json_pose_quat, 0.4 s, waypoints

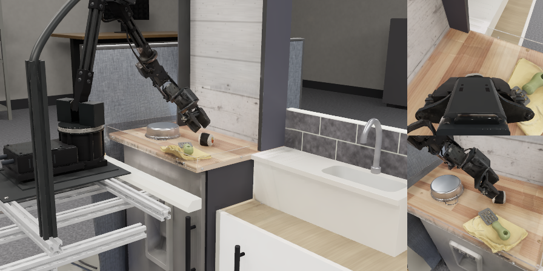R 314 -15 53, 31 -65 -69, -91 -41 -2, 43. Camera -426 -921 322, 62 75 -25, 77 -64 1
{"arm": {"position": [0.314, -0.015, 0.053], "rotation": [0.205, 0.772, -0.501, 0.333], "gripper": 0.043}}

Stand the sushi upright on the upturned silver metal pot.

{"arm": {"position": [0.317, -0.023, 0.020], "rotation": [0.209, 0.778, -0.492, 0.331], "gripper": 0.044}}
